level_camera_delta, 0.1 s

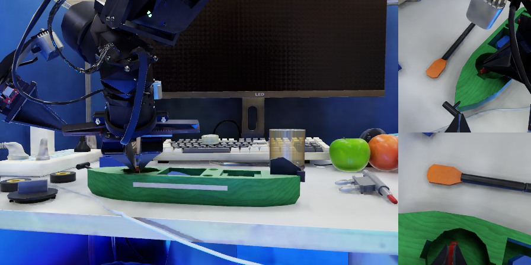R -90 66 439, -7 73 68, 99 -2 13, 5. L -195 8 432, 74 53 41, 49 -1 -87, 0. Camera 111, 0 4 100, 100 0 0

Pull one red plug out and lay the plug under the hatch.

R495495510504500503495 L498500500500499500500
